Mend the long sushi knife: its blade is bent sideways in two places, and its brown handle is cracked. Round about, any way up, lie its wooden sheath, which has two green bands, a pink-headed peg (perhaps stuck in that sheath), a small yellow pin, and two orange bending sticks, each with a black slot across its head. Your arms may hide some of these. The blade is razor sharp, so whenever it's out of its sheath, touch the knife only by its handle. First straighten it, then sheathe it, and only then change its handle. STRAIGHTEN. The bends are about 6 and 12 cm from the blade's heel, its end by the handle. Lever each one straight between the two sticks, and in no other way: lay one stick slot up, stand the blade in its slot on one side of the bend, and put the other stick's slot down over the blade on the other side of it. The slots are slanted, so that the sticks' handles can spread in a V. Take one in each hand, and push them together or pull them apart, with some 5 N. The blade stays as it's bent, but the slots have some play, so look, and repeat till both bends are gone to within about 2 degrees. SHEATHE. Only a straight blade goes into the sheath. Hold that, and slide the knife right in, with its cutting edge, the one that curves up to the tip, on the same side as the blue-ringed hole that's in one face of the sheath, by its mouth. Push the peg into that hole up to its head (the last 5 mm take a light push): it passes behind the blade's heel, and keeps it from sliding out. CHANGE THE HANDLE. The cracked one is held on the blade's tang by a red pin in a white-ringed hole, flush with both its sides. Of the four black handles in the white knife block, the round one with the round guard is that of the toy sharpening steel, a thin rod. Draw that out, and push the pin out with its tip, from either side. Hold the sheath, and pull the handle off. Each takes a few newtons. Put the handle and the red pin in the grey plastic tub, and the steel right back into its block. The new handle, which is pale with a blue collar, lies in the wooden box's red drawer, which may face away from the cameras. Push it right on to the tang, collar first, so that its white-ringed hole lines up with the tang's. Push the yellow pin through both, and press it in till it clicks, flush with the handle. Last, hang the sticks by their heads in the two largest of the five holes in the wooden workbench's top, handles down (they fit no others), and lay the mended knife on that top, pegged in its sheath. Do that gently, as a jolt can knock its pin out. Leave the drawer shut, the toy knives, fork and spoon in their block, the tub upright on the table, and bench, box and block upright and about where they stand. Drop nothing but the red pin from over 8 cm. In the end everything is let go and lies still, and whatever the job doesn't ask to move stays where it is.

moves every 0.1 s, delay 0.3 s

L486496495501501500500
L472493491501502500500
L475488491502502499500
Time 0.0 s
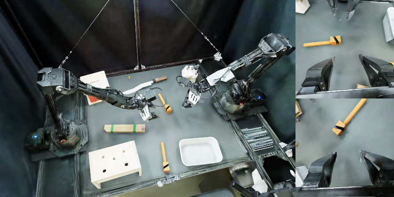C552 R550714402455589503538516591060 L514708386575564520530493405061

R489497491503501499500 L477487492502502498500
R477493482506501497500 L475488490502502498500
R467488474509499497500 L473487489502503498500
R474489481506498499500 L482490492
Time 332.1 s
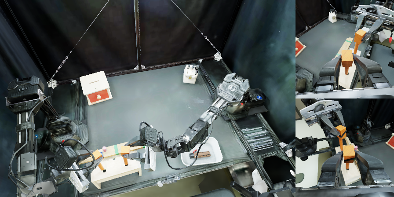C552 R475661313406535502501496600025 L457657308566541564570498429026

hold
R499501499500499499490 L501502500
R497504500500500498490 L501504500
R497507500 L502506500499500499490
R496510501 L503507499
R496515501 L502508500
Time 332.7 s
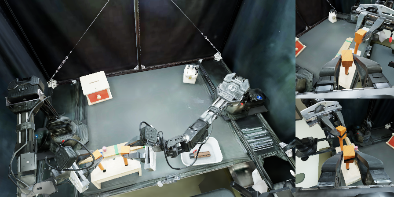C552 R475660312406535502501497600025 L457657308566541563570498429026

R496517501 L501508500
R497518501 L501506500
R497521501503500498490 L501506500
R497523502503500497490 L500507500
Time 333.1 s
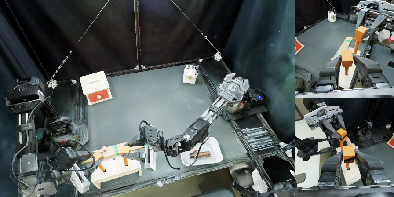C552 R475659312406535501501498600025 L457659308566541563570496429026

R497524502503500497490 L500507500
R497525502502501497490 L500508501
R497526502502501498490 L500508501
R497527502503500498490 L500508500
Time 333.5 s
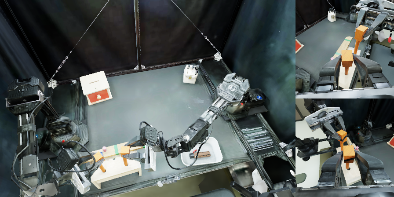C552 R475660312406535501500498600025 L458660307566540563570496429026

R497524502503500498490 L500509500
R497521502503500497490 L500510501
R497518502503500498490 L500509501
R497518503503501498490 L500506500
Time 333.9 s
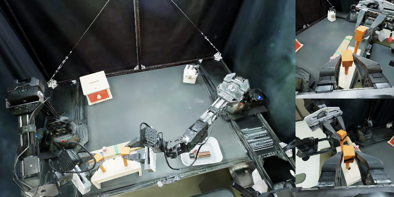C552 R475662312406534501501499600025 L458662307567540563570496429026

R497518502503501498490 L500503500
R497519502502501497490 L500503501
R497515503502500498490 L500503501
R500500500500500500490 L500500500500500500490
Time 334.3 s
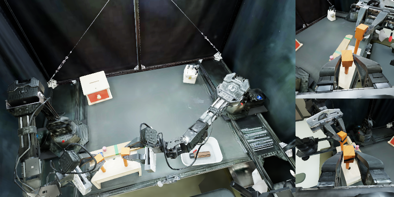C552 R475663312406534501500498600025 L458664307567540563570496429026

R500500500 L500500500
hold
hold
R499499502
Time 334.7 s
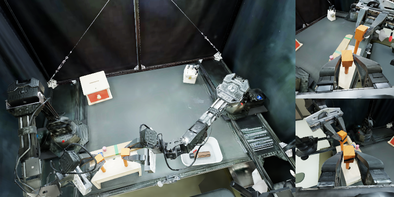C552 R475664312406534501500497600025 L458664307567540563570496428026

R500495501
R498497503501500498490
R497496505502500498490
R497496505
R498496504
R498495502
R499494500
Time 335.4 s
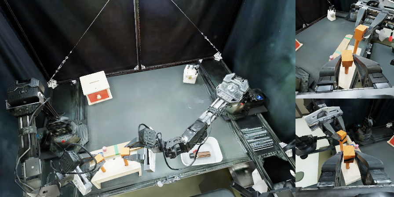C552 R475664312407536501500496600025 L458664307567540563570496428026

R500494499
R500495499
R500496499
R499495500
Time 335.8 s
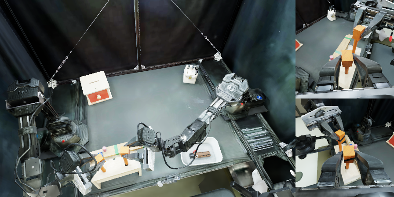C552 R474664314407537502501495600025 L458664307567540563570496428026

R500497499
R500498499
hold
hold
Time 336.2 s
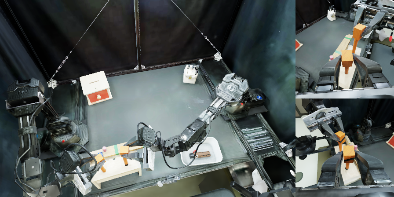C552 R474663314407536502500496600025 L458664307567540563570496428026

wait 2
R500503500
R500505500
R501508499
R500510500
R500512499
R501513499
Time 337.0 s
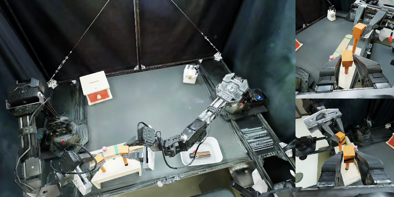C552 R474662314407536502501496600025 L458664307567540563570496428026

R501513500
R501514499
R501514499
R501513499
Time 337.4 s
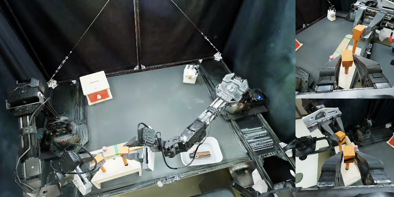C552 R474664313407535502501496600025 L458664307567540563570496428026

R502513498
R501513499
R501512499
R501512500
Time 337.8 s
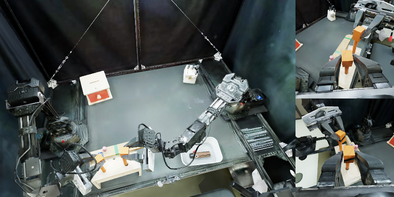C552 R474665313406535502501496600025 L458664307567540563570496428026

R501512499
R500509500
R500504501
hold
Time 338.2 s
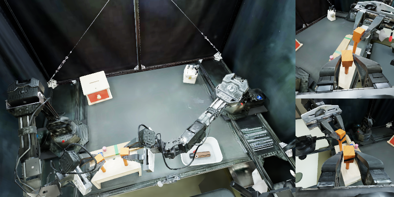C552 R474666313406535502501496600025 L458664307567540563570496428026

hold
hold
hold
R501508500 L500508500
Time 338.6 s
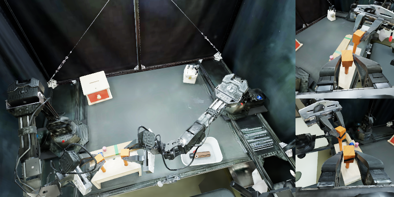C552 R474668313407536502500496600025 L458664307567540563570496428026

R500517501 L500517500
R500523501 L500524500
R499525500 L500527500
R499526500 L500527500
R499527500 L501528500
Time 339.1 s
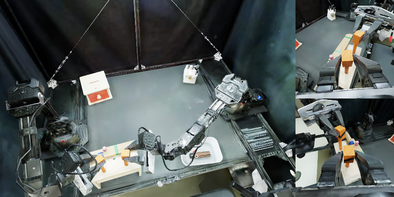C552 R474671313407536502501496600025 L458666308567540563570496429026

R499527499 L500528500
R499526499 L500527500
R500524499 L500524501
R500520499 L500521501
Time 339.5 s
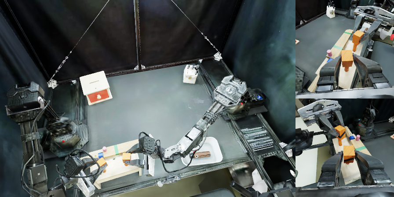C552 R474680313407536502501496600025 L458676307567540563570495428026

R499517500 L500518502
R500514499 L500517501
R499508500 L500511501
R499505500 L500507501
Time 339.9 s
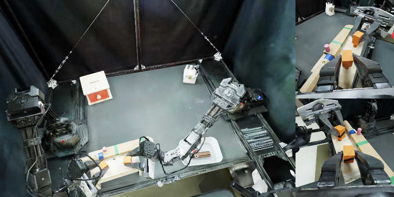C552 R475687313407536502501496600025 L458682307567540563570495428026

R499502500 L500504501
R499501500 L500503502
R499501500500500500520 L500503502500499502519
R499500501500500500520 L500503502500499502519
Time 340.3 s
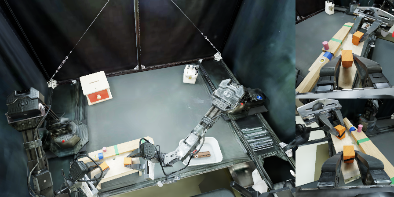C552 R475691313407536502501496600025 L458685307567540562569496428026

R499500501500500500514 L499502501500500501514
hold
hold
hold
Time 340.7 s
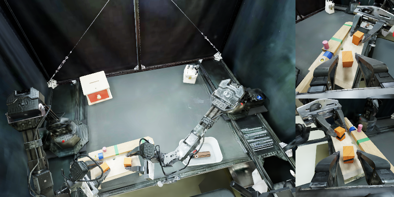C552 R474691313407536502501495600042 L458686307567541562570496428042

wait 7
R509489500 L497488497
R518478499 L493476494
R525465498 L491465490
R528455496 L489461486
R530450496 L489456486
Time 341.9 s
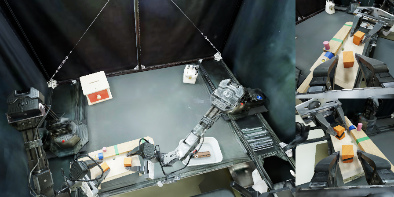C552 R475692314407537503501495600043 L457685308566540563570498429043

R531449498 L489451487
R532445498 L490448488
R533444499 L491445489497500498500
R523462499 L494463492497500498500
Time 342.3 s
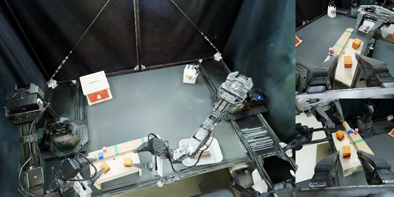C552 R482682314407537503501495600043 L455674306566540564570499429043

R513479499 L497480494498501498500
R504491500 L499492495
R503493500 L499494495
R502494500 L498495495
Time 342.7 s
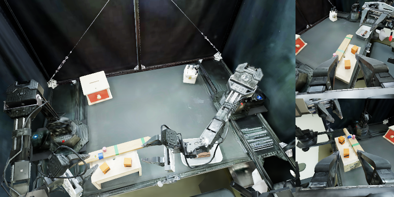C552 R492666313407537502501495600043 L452658304565541564571498429043

R502493501 L498495495
R502494501 L498496496
R501496500 L500497498
R500498500
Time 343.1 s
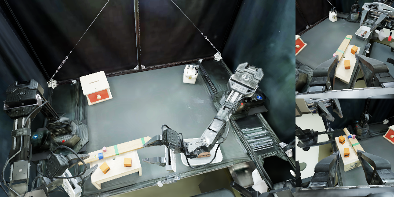C552 R493665313407537502501495600043 L452658303565540564571498429043

hold
hold
hold
hold
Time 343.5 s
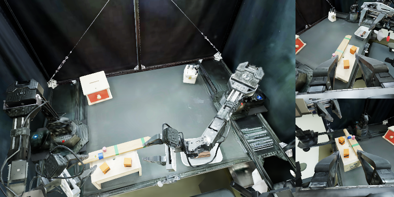C552 R493664313407536502501495600043 L452657302566541563570496429043

hold
hold
hold
hold
